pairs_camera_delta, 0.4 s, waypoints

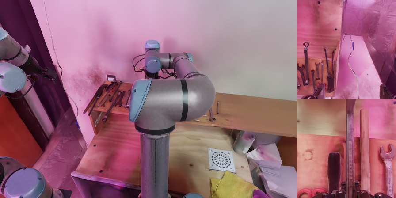R 18 -33 1079, 0 77 63, -99 -8 11, 16. L -471 -85 819, 5 38 93, -99 -7 8, 88. Camera 1029, 0 -77 -63

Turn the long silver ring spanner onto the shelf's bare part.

R: position x=+141 y=-17 z=+12 rotation rx=+0.2 ry=-13.4 rz=-11.1 grip=-16
